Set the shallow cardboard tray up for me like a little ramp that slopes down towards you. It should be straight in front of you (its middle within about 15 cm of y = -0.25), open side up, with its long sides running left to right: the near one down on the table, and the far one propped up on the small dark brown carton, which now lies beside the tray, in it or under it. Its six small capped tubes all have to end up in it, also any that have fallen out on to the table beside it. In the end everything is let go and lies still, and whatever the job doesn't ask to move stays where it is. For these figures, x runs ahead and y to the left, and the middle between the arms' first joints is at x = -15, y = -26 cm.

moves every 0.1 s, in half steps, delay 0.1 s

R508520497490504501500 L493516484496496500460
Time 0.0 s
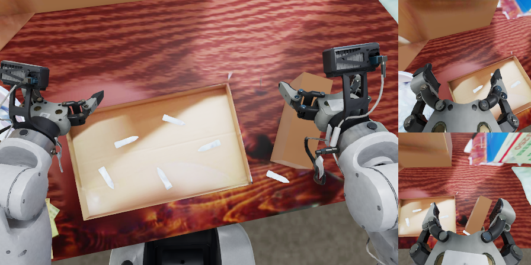C583 R556629291485559580598501517121e603639192 L441655292515556581599496485121e431651168

R519542491478510501500 L486532469494492502460
R531572486462516502500e533464518 L477558446488486501460
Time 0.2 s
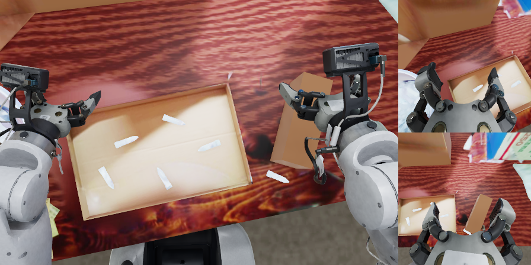C583 R557632291487563577599503515121e604639193 L440656290513557581599496487099e431651166

R539588482454520501500e567428526 L472572430486482501460
R553600483448524497500 L469582418484480501463
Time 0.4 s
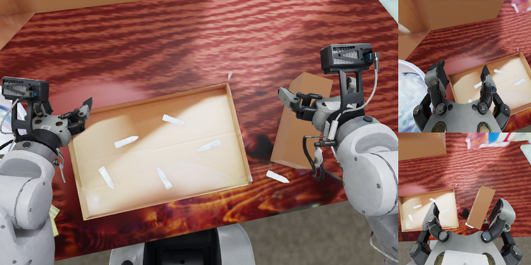C583 R560643288490576564599508506121e609633195 L437664283506561579600496495063e433649158

R561604482444524497500 L467586414482480501478
R561604482444524497500 L465588414482480501493
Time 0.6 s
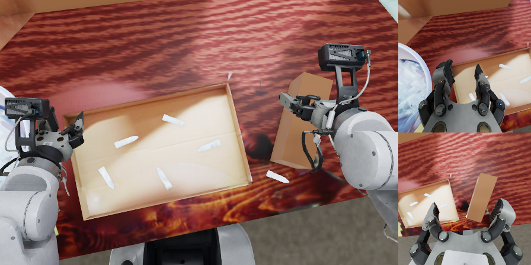C583 R565654285494588547600508497121e615624199 L433673275501566575600496502042e435647150

R563604482444526497500 L465588414482478501500
R557596483448524499500 L467584418482480501500
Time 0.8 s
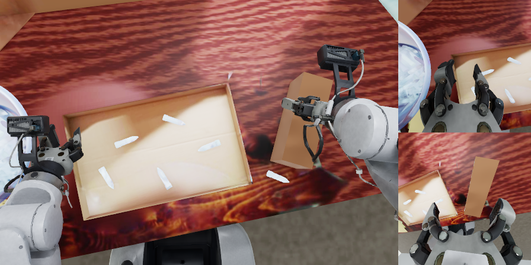C583 R570665283498596528599506487121e617618203 L429681266494570571599497511041e437645143

R553588487452524499500 L471578424484482501500
R539564490464518498500 L478558443488486501500
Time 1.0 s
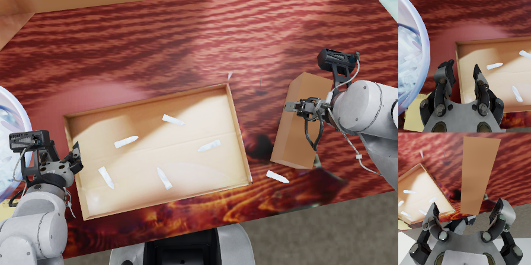C583 R574672281499599515598504480121e617615207 L427687261491573568599498516041e439643139

R524544495476512499500 L485544457490490501500
R510520501490506499500 L491520479496494502500
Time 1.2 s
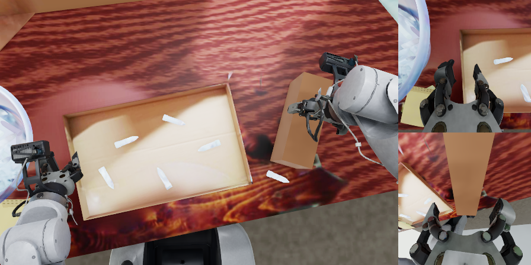C583 R578679280500600502596501473121e616613211 L425693255487576564598500521041e440641136

R502506500 L498508492
hold
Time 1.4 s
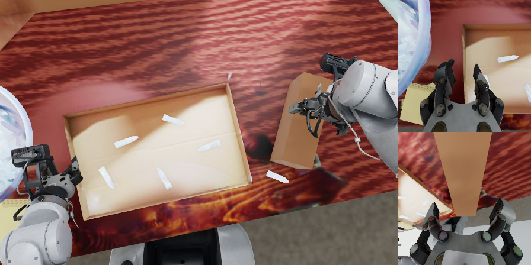C583 R578680280500600500596500472121e616612212 L424694254486576563598500522041e441640135

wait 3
R498520498
R498540496
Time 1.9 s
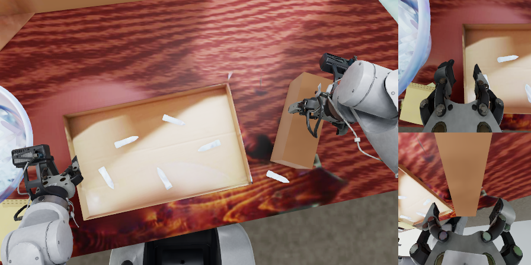C583 R578681280500600501596500472121e616613212 L424694254486576563598500522041e441640135

R498552494 L498526498
R498552494e496504502 L496550498
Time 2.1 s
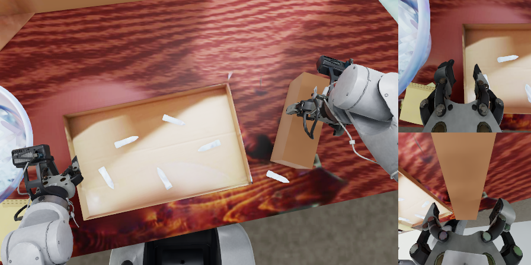C583 R578686280500600501596500472121e615614211 L424696254486576564598500522041e441640135

R500546496e498498506 L498560496
R508538498 L498556500
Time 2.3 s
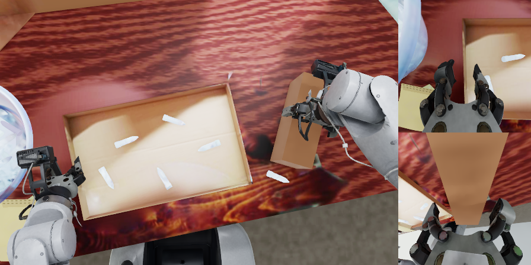C583 R577691279500600500596500472121e615615212 L424702253486576563598500522041e441640135

R506526500 L500546500
R498522498 L500536500
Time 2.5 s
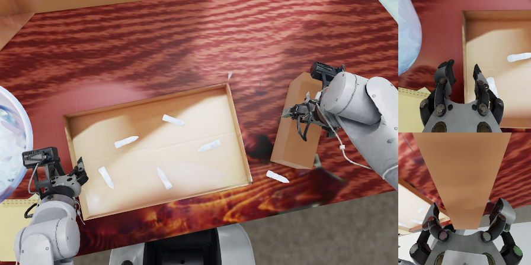C583 R578694280500600501596500472121e614615212 L424707253486576563598500522041e441641136

R498512498498500500460 L500518502500500498460
R500504498498500500460 L500504502500500498460
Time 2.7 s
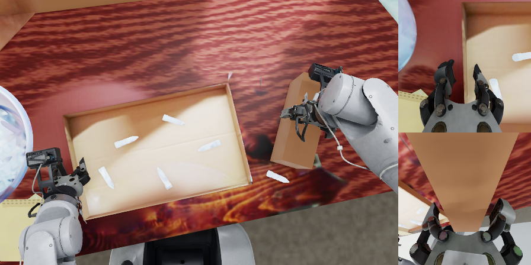C583 R578695279500600500596500472109e614616212 L424709253486577563598500522028e441641136

R500502500500500500460 L498498502500500500473
R500500502500500502460 L498498502500500500492
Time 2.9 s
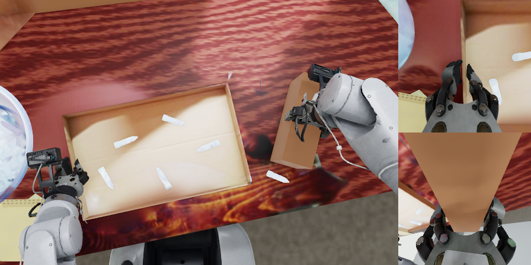C583 R578695279500600500596500472088e614616212 L424709253486577563598500522009e441641137

R502500502500500500460 L498498502500500500492
R502502502502500500460 L498498502500500500492
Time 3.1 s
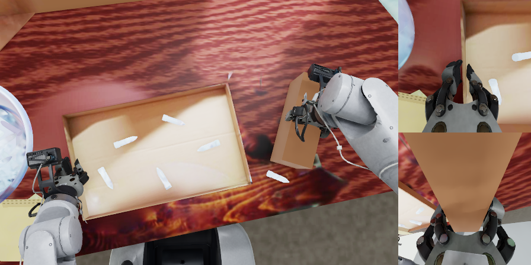C583 R578695279500600500596500472088e614616212 L424709253486577563598500522009e441641137

R500502502502500500460
R502474502 L504498504500508500492
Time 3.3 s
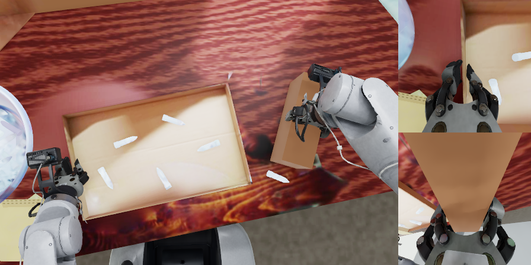C583 R578695279500600500596500472088e614616212 L424709253486577563598500522009e441641137

R500448502 L508498506500514500492
R502434506e520456507 L510498507500516500492
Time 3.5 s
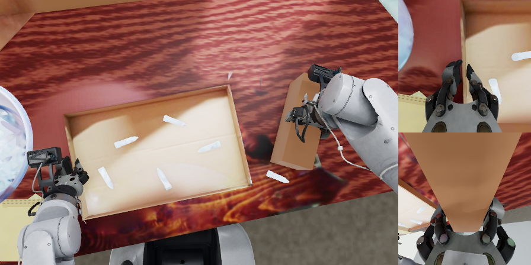C583 R577691278500600499596500472088e615614212 L425709254490577563599499517009e439641137

R505438508e518452507 L512500505500516502492
R509462509 L514502505500516502492
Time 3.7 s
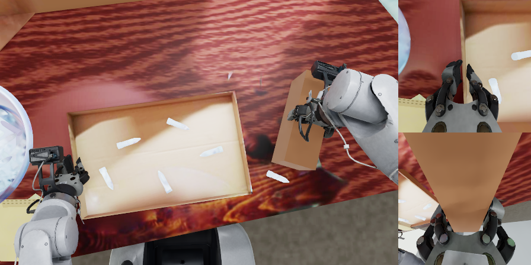C583 R577685279500600499596500472088e616610213 L426709254493576564599500512009e437641137

R505482508 L518502505500516500492
R502496502 L518502505500516500492
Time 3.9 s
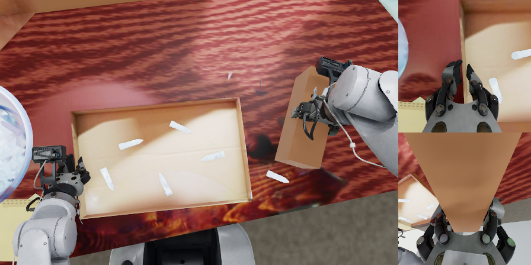C583 R578684279500600500596500472088e617608213 L428709255496576565600500506009e435642137

R502496502 L516502505500516500492
R502496502e504484504 L510502503498510500492
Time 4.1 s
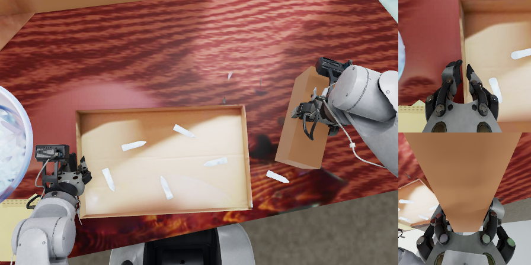C583 R578684279500600500596500472088e617608213 L429709255500576565600500501009e434642138

R502496502e504484504
R506494504
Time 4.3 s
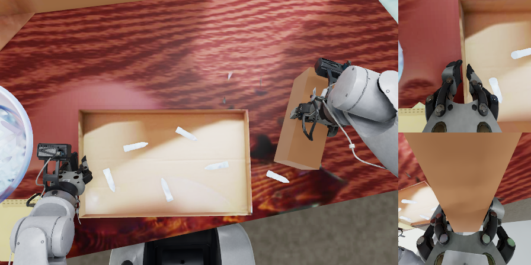C583 R577684279500600499596500472088e617607213 L429709256500577564600500500009e433642138

R504494506
R502496504
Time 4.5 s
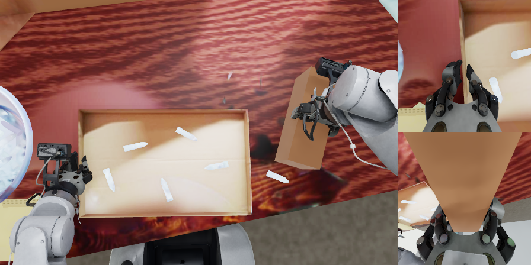C583 R578684279500600500596500472088e617606213 L430709256501577564600500499009e433642138

R502496504
R502496504
R502496504
R502496504
R502496504
R502496502
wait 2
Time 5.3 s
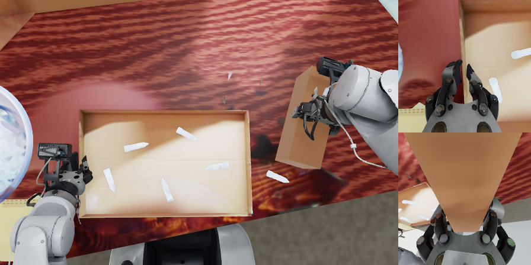C583 R578683279500600500596500472088e617606213 L430709256501577564600500499009e433642138

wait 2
R480500507500486500490
R459500514500470500490
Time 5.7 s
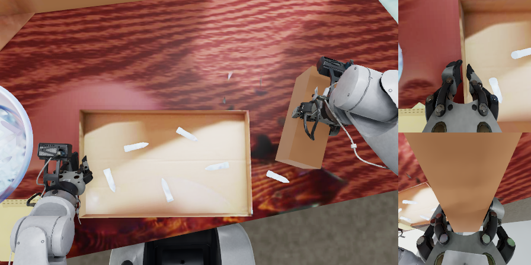C583 R577683280500600501597500475088e617606214 L430709256501577564600500499009e433642138

R433500518498454500490
R420502523498446500490
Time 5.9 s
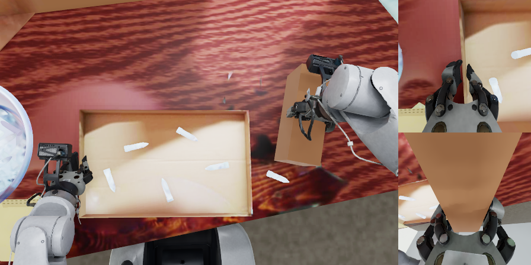C583 R573683281500600500599500486088e615607217 L430709256501577564600500499009e433642138

R410500527500440500490
R406500526500438500490e448482561
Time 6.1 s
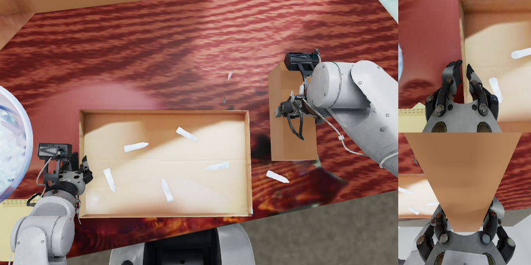C583 R563683284500600500599500513088e610607223 L430709256501577564600500499009e433642138

R404500526500438500490e442476563
R410498531502438498490
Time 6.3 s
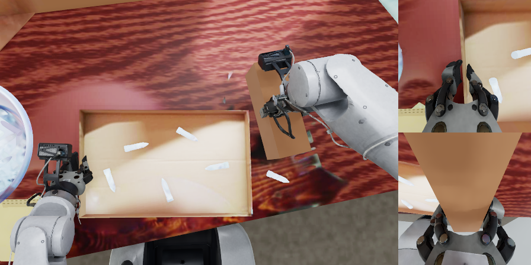C583 R553683287499600500594501535088e604605229 L430709256501577564600500499009e433642138

R408498530500438500490
R406500526498436500490
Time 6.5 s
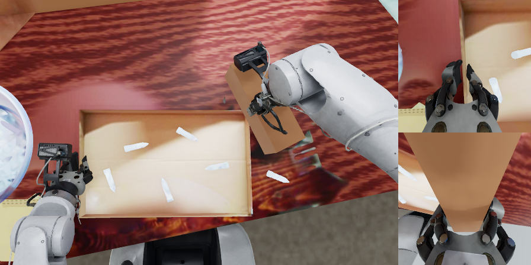C583 R545683290499600500583501555088e597604234 L430709256501577564600500499009e433642138

R406500528500436498490e419480549
R406500526500438498490e415474545
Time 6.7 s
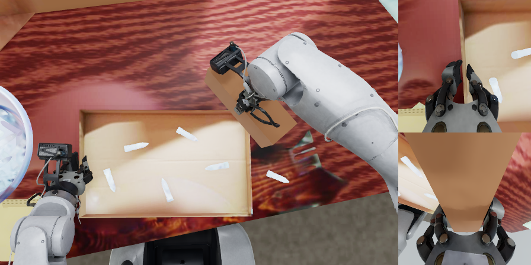C583 R535684292499600499568501573088e590603239 L430709256501577564600500499009e433642138

R408496530502438498490
R408498530502438500490
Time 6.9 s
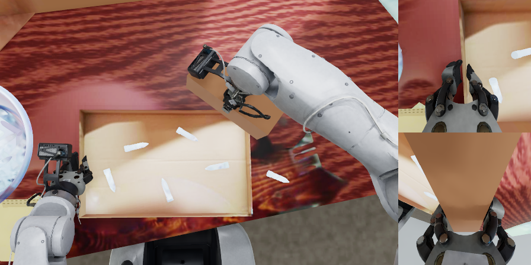C583 R527683295500600499550501587088e581601243 L430709256501577564600500499009e433642138

R406500528502438500490
R406500526500438498490
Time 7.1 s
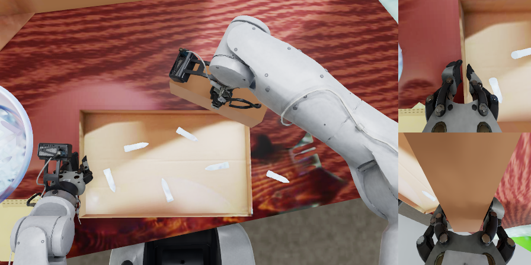C583 R518683298499600500528501596088e572601245 L430709256501577564600500499009e433642138

R419508521500448498490e397490512
R429518518502458498490e406496502
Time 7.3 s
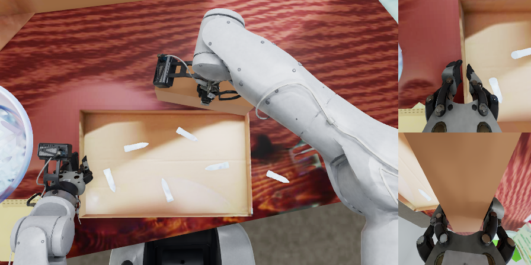C583 R509684301499600499509501600088e562600246 L430709256501577564600500499009e433642138

R465540512502476498490
R486558503500492498490
